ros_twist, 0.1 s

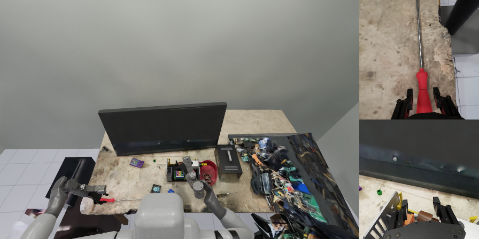R 469 -63 178, 88 38 -30, 41 -91 5, 46. L 273 420 58, 2 -50 -86, -100 -3 -1, 37. Camera -82 -40 1149, 70 -2 -72, -2 -100 1

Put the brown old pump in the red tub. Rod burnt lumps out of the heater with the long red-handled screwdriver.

right_twist: {linear: {x: 0.065, y: -0.029, z: 0.012}, angular: {x: -0.25, y: 0.37, z: 0.52}}
right_gripper: {position: 0.046}
left_twist: {linear: {x: 0.000, y: 0.000, z: 0.000}, angular: {x: 0.00, y: 0.00, z: 0.00}}
left_gripper: {position: 0.038}
